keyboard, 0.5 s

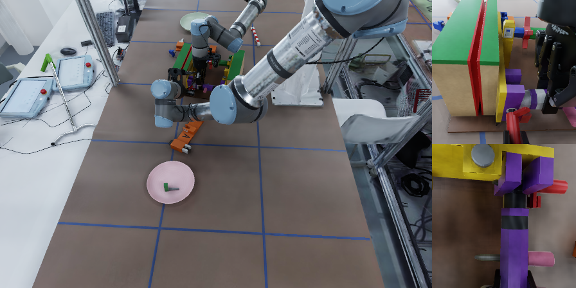R -80 963 1054, 1 98 -21, -21 -20 -96, 31. L -150 956 1003, 24 70 67, 96 -9 -25, 16. Camera 1026, 0 82 58, 100 0 0

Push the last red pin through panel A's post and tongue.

R> x31 L> d1 w2 j1 x16
